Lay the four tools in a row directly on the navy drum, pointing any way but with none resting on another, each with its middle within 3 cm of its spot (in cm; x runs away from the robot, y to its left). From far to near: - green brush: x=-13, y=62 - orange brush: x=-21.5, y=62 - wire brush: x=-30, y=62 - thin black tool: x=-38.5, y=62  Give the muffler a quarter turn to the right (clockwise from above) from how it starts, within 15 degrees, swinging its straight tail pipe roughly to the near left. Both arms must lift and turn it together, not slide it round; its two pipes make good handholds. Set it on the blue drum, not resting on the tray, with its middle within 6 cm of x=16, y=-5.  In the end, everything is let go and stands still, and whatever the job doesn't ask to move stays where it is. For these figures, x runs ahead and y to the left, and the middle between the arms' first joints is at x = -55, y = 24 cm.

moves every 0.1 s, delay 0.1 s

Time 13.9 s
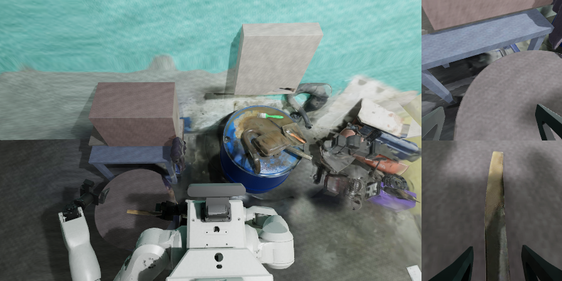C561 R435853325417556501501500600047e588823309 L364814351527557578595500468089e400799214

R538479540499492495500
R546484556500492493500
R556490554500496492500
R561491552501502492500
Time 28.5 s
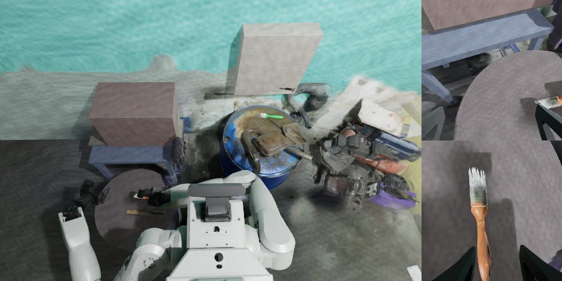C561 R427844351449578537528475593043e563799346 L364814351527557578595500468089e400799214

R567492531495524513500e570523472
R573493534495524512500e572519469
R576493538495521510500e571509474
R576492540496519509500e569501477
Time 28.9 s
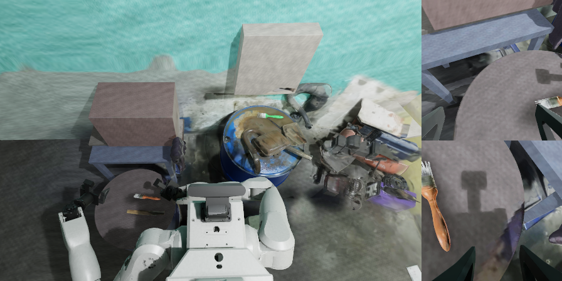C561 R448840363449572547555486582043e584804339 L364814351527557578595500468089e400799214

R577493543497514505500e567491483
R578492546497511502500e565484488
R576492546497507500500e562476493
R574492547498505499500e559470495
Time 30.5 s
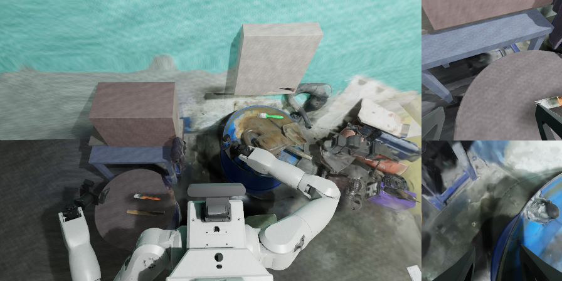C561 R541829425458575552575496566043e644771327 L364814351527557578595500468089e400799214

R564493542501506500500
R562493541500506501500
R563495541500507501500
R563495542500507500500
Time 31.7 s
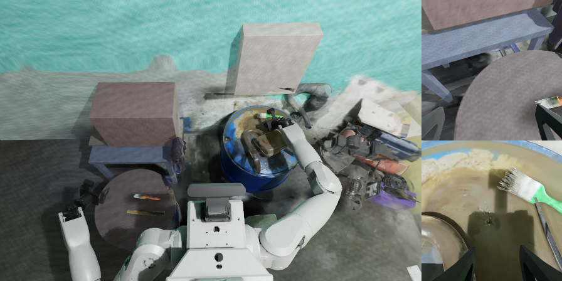C561 R612832472473578556590500543043e640764336 L364814351527557578595500468089e400799214

R532499531500504500500
R520498524500503500500
R505499511
R498499505
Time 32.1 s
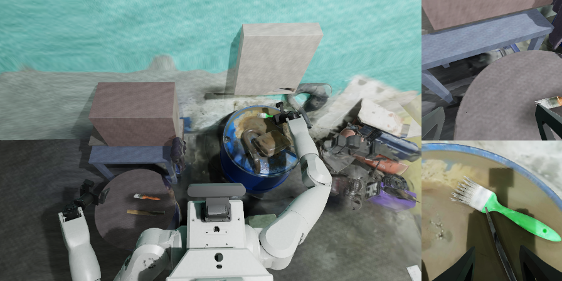C561 R623830482476578558593500538043e633763344 L364814351527557578595500468089e400799214

R496499501
hold
hold
R497505502
R496511504
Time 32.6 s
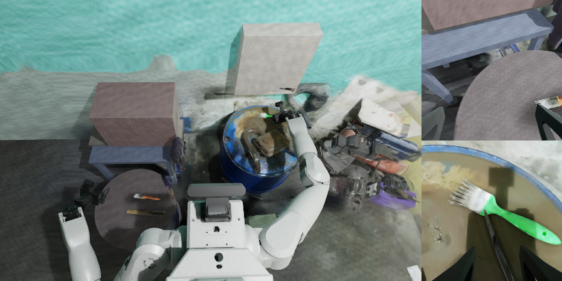C561 R622830482475577558592500538043e630764346 L364814351527557578595500468089e400799214

R493524507
R488534510
R487535509
R487530506
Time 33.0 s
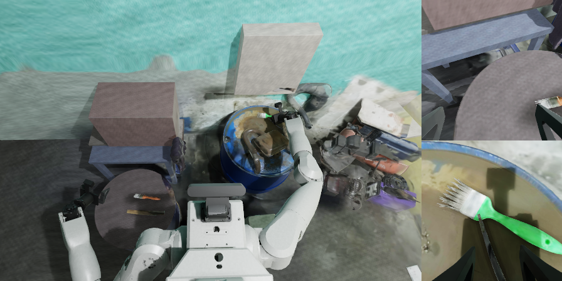C561 R621840486476577559592500538043e622767350 L364814351527557578595500468089e400799214

R492519505
R496513504
R497507502500500500460
R499503501500500500460
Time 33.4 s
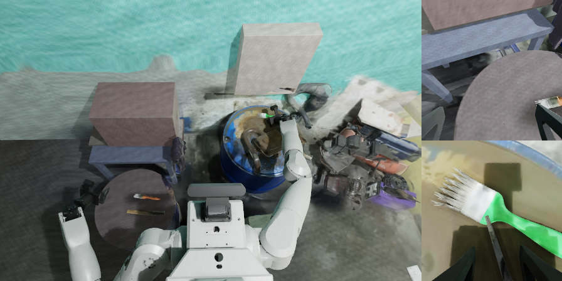C561 R618846487475577558592501538030e614770354 L364814351527557578595500468089e400799214

R500500500500500500470
R500499500500500500490
R500499500500500500495
R500499500500500500495
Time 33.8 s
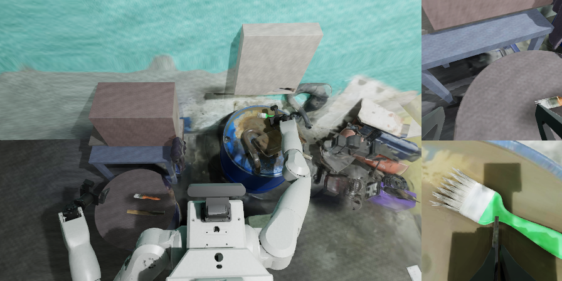C561 R618846487475577558592501539005e613770354 L364814351527557578595500468089e400799214

R501499500500500499495
R501492500
R502485500
R504473499
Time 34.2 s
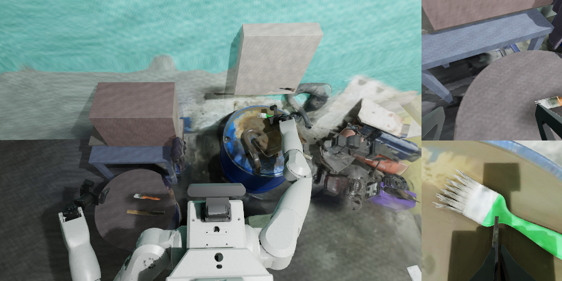C561 R617845487475578558592500540005e616769353 L364814351527557578595500468089e400799214

R506463500
R506463501
R505467504
R502484502
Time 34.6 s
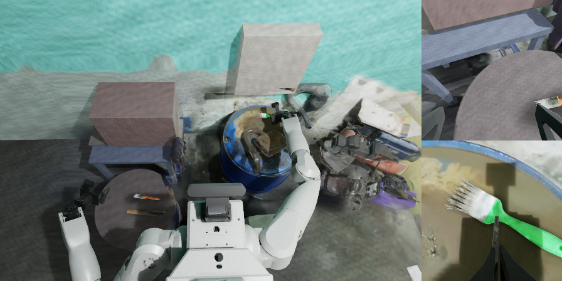C561 R619834486476578558592499539005e623766350 L364814351527557578595500468089e400799214

R501494500e501503498
Re499504499
R499505498
R498506498
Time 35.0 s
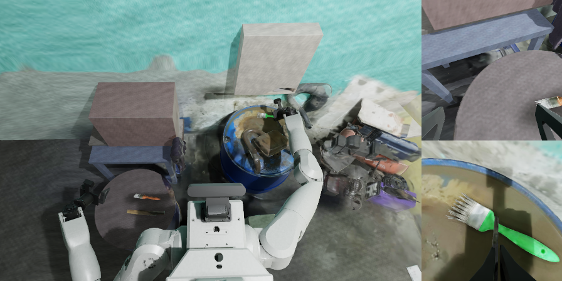C561 R620830488477577559592499538005e624764350 L364814351527557578595500468089e400799214

R498502500
R497500500
R497500500
hold
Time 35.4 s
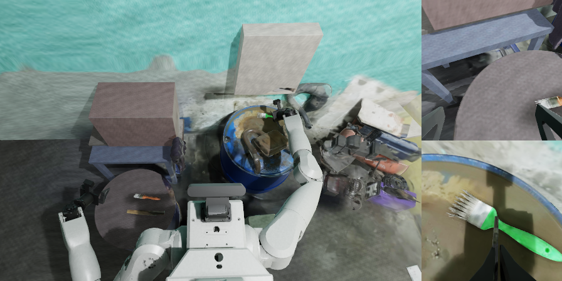C561 R619831487476577559592499539005e625764349 L364814351527557578595500468089e400799214

hold
R492493496498495500495
R485487492497490499495
R470480481495484498495
R462469475495482497495
R454468466496482498495
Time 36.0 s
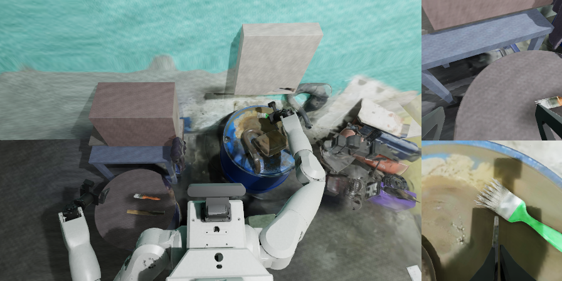C561 R607829478468583546583501556005e629762347 L364814351527557578595500468089e400799214

R451475461497484498495
R447486456498486499495
R447493454498488499495
R447499452498490500495
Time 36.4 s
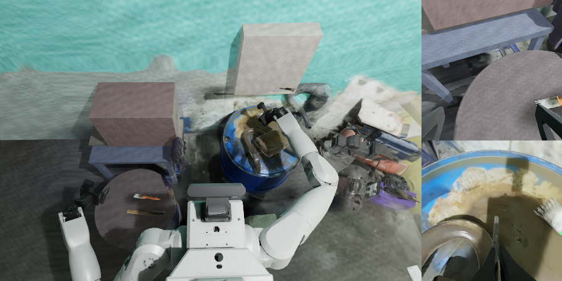C561 R586818464461584538570500571005e639757341 L364814351527557578595500468089e400799214

R447502451498492500495
R447504451499493500495e511512482
R446505451500494501495e508514484
R445507450500495501495
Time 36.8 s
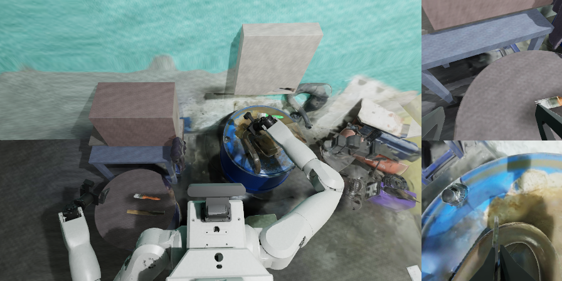C561 R565818445457584534563500578005e643760335 L364814351527557578595500468089e400799214

R446509449499495501495
R445510449499495501495
R444508450500495501495
R443506452500496501495
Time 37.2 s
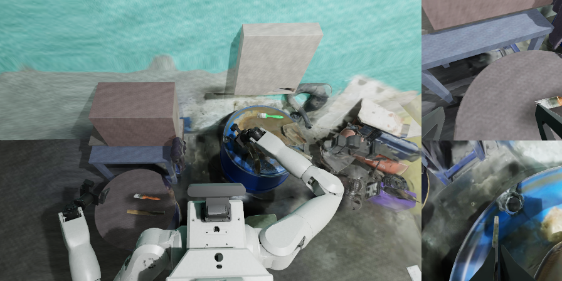C561 R545822426456584532559500581005e643766331 L364814351527557578595500468089e400799214

R440507450499495502495e491512504
R438507449499495502495e488510508
R440505451499495501495
R439498456500495501495
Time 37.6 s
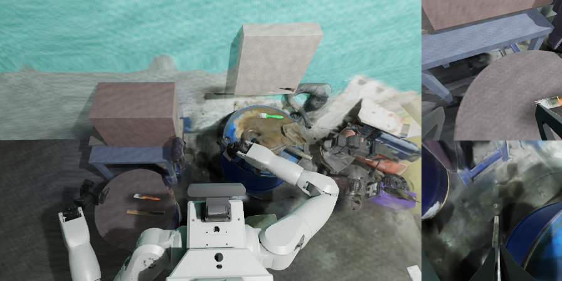C561 R524827406454584528555503584005e639772332 L364814351527557578595500468089e400799214

R437500455499494501495
R437503451498493500495e471516519
R437505450497493500495e467514521
R437502452498493500495
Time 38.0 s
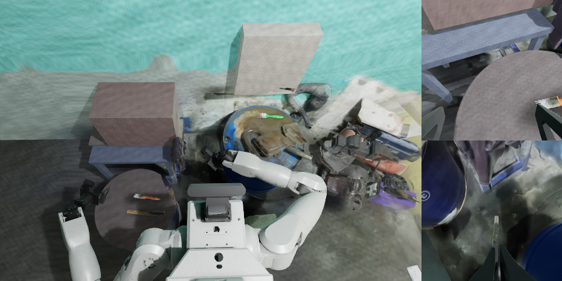C561 R502829387453585522549504587005e628779338 L364814351527557578595500468089e400799214

R437496458500494501495
R436501455499493501495e456512524
R437505451498492500495e453510524
R438507452499492500495
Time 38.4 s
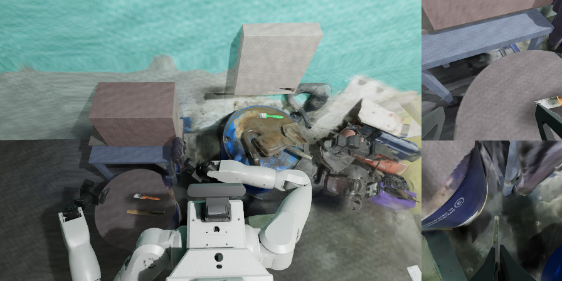C561 R480831369453586517541505591005e613785344 L364814351527557578595500468089e400799214

R438504456501492501495
R439509453501492501495e446513515
R440512452501493501495e445508515
R441514450500492501495
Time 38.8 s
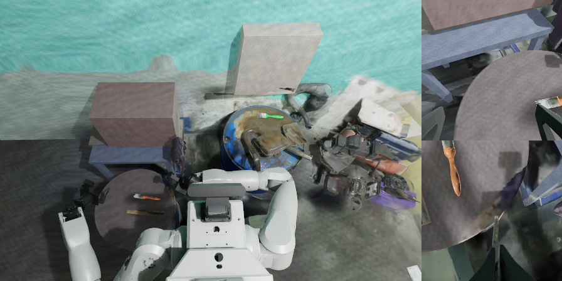C561 R458835351451586514532504595005e593790349 L364814351527557578595500468089e400799214

R440511455501493502495
R440512455502493502495
R441516451502493501495e438506502
R442520446501492500495e437505499
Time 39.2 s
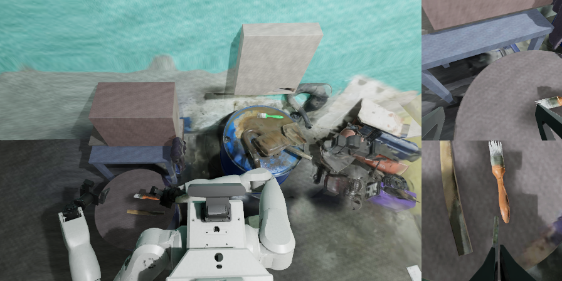C561 R437840335448585511524502597005e572795349 L364814351527557578595500468089e400799214

R441518450502492501495
R439520453502493502495e437514482
R439523451502493502495e439518474
R454528457500494501495e454519472
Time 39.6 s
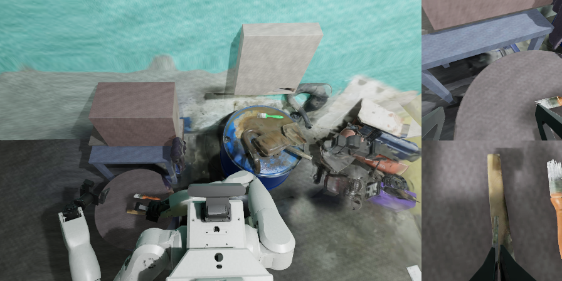C561 R418848320446584510516498599005e553799345 L364814351527557578595500468089e400799214

R469532465499495501495
R485524486
R495519499e498513485
R499508504501501500526e502511489
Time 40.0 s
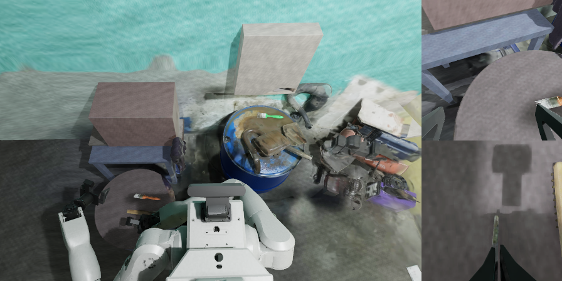C561 R410858309445583507510499599005e543804338 L364814351527557578595500468089e400799214

R500503502500501500526
R502505496499500499522
R501502498499500499505
hold
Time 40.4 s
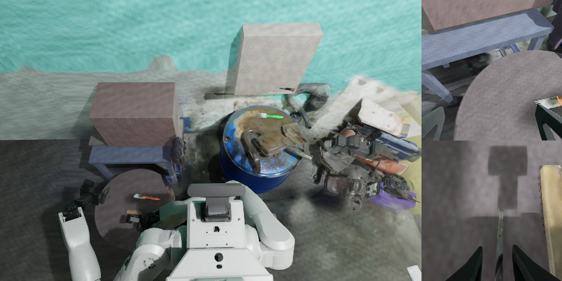C561 R410859311445583508512499599030e543805336 L364814351527557578595500468089e400799214

hold
hold
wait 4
R503490500
R506481501
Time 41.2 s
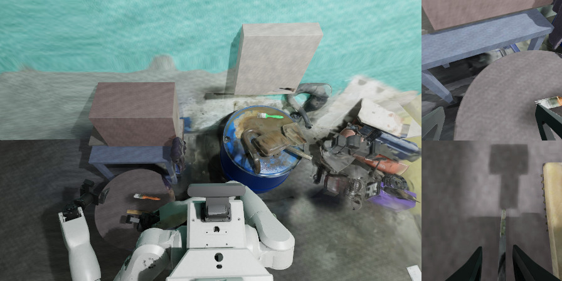C561 R410859310446584507512499599030e544805337 L364814351527557578595500468089e400799214

R518474513
R529473527501500501500
R543479544
R549482558501500501500
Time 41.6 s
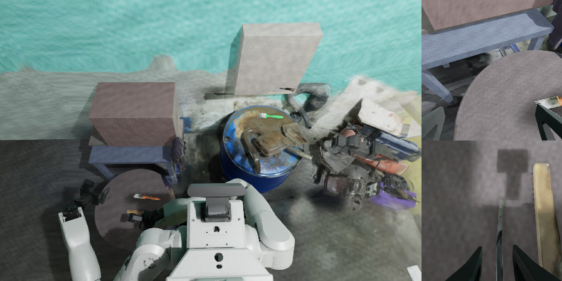C561 R419848314445583505510501599030e554802341 L364814351527557578595500468089e400799214

R553487563501501500470
R555488563502501500470
R554488561502502500482
R553487558
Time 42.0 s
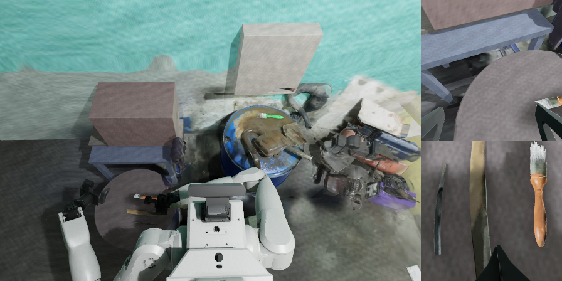C561 R438844336445584504510502599000e574791352 L364814351527557578595500468089e400799214

R554488559502502500500
R556489558503502500500
R558490557504503499500
R559490555503504499500
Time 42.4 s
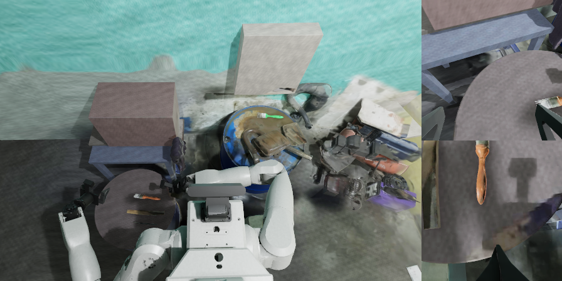C561 R458840357445583506512501599000e595779356 L364814351527557578595500468089e400799214

R561493549503504498500e553480489
R563493548504505498500e553485483
R565495545505508497500
R567497541505508496500
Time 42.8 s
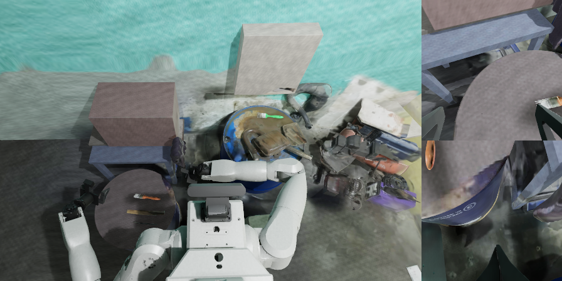C561 R480836376447584514519495598000e614771353 L364814351527557578595500468089e400799214

R565496541506508496500
R564493545507509495500e539490476
R561488550508511496500e534493477
R559490548507511496500
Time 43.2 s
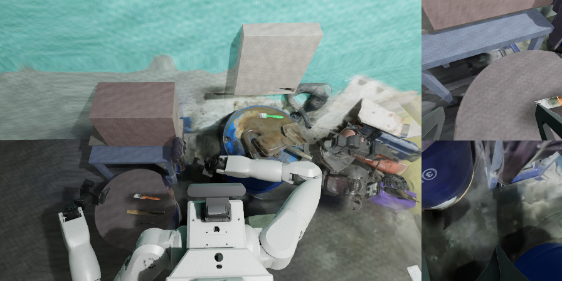C561 R503832394454584529529484594000e628765346 L364814351527557578595500468089e400799214

R558496545505510495500
R556492551506510495500
R554487556508510495500e515490490
R553484558508510495500e512492492
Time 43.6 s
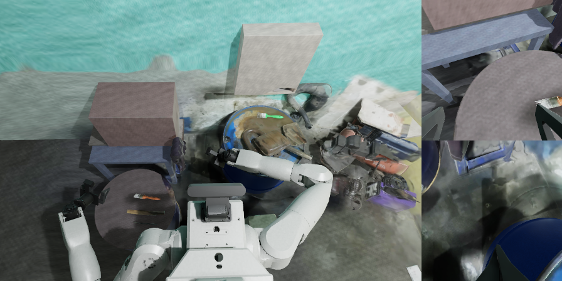C561 R524833410464585538540477589000e636762341 L364814351527557578595500468089e400799214

R553487555507511495500
R554490553506511495500
R554491552507510495500
R554490554508510495500
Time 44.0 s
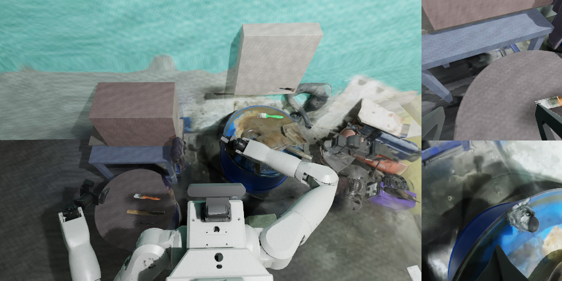C561 R543830431476583550550466580000e639759340 L364814351527557578595500468089e400799214

R555490553508510495500
R556492552508510495500
R557494550508510494500
R559496549508510494500
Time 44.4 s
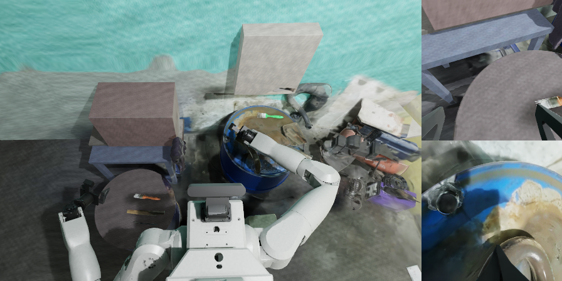C561 R565828451489579560558456569000e640757340 L364814351527557578595500468089e400799214

R559497548509510494500e494507503
R557499546509510494500e491510504
R557503542508510494500
R558512536506510493500
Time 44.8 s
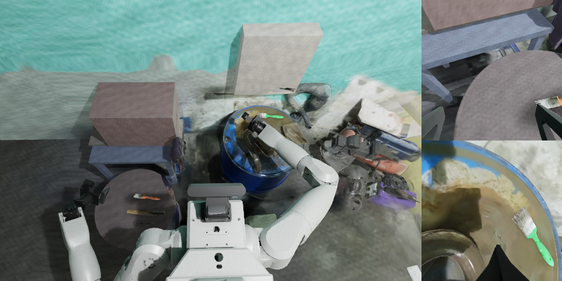C561 R588824471505571571563443553000e637759342 L364814351527557578595500468089e400799214

R560515534507510492500
R561513534508510492500
R556513531507509493500
R553515527506509494500e477519510
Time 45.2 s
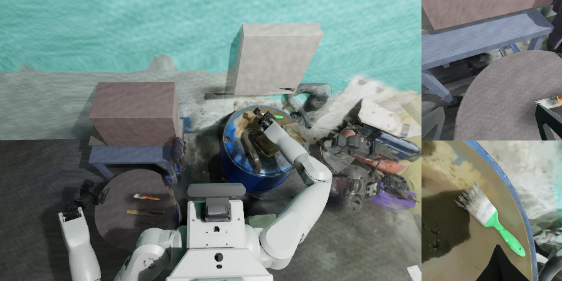C561 R613830484522562575563432538000e632762345 L364814351527557578595500468089e400799214

R538512519505507495500e480517508
R525513511503504497500
R509508505
R500501504
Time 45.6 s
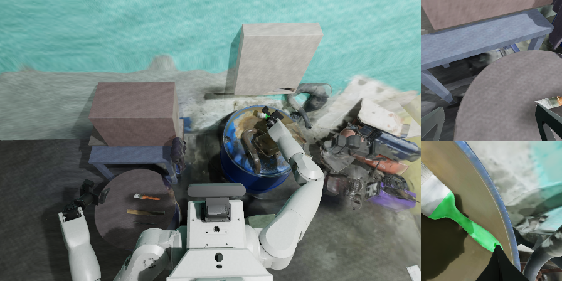C561 R626834490531557576562427529000e626767347 L364814351527557578595500468089e400799214

R497499502
R497498502
R497498502
R498498502
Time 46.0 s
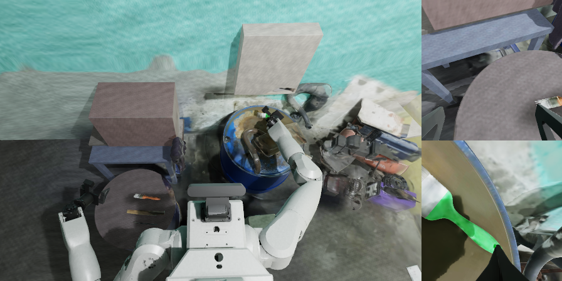C561 R626834490531557576562427529000e626767348 L364814351527557578595500468089e400799214

hold
hold
hold
hold
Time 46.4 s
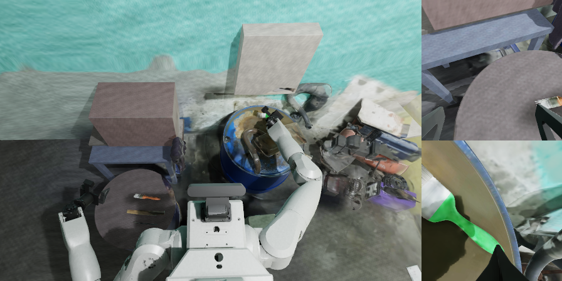C561 R625834490530557576562427530000e624767348 L364814351527557578595500468089e400799214

R502504503501502502500
R504509506501503505500
R507519511501503506500
R510526513501503507500
R508525511500503504500
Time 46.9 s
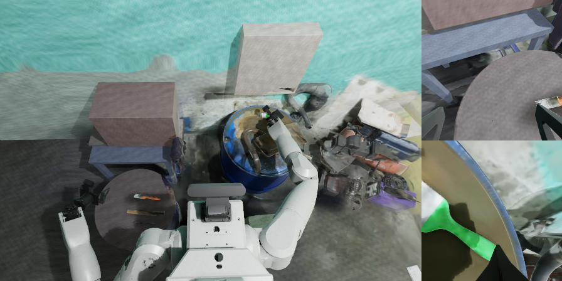C561 R629839495529557577568431526000e618770351 L364814351527557578595500468089e400799214

R503520508
R501513506
R501509506
R501505498498504506500
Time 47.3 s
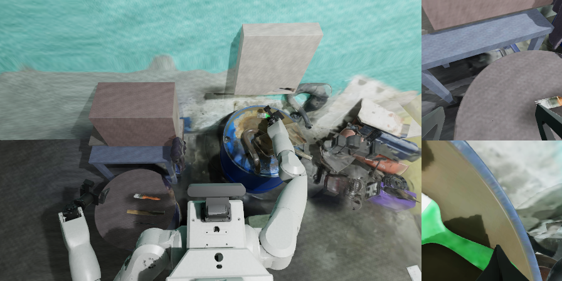C561 R629844498528558576570433525000e609773355 L364814351527557578595500468089e400799214

R501504491495508511500
R500505482492512518500
R501505478491515521500
R502506472489517522500
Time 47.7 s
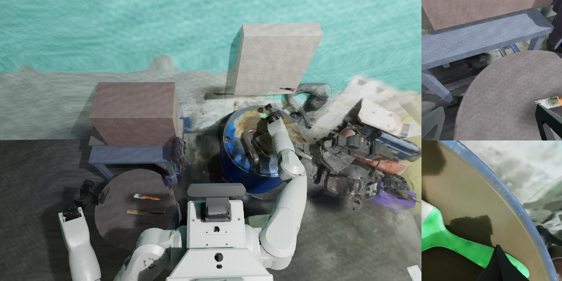C561 R628844494525570567586452519000e610772354 L364814351527557578595500468089e400799214

R500507471489517520500
R498507470488518519500
R496507470488519518500
R494506475490517514500
